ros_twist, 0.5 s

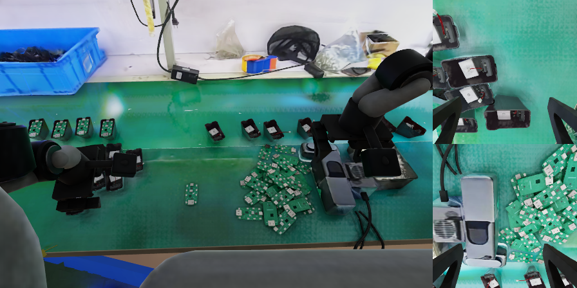R 356 -195 160, 0 -3 -100, 3 100 -3, 78. L 329 323 98, 24 3 -97, -96 -13 -24, 85. Base. Camera 65 58 505, 69 0 -72, 0 -100 -1

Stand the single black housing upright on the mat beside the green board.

right_twist: {linear: {x: 0.000, y: 0.000, z: 0.000}, angular: {x: 0.00, y: 0.00, z: 0.00}}
right_gripper: {position: 0.078}
left_twist: {linear: {x: -0.020, y: 0.151, z: -0.032}, angular: {x: 0.05, y: -0.16, z: 0.11}}
left_gripper: {position: 0.086}
cmd_vel: {linear: {x: 0.000, y: 0.000}, angular: {z: 0.005}}
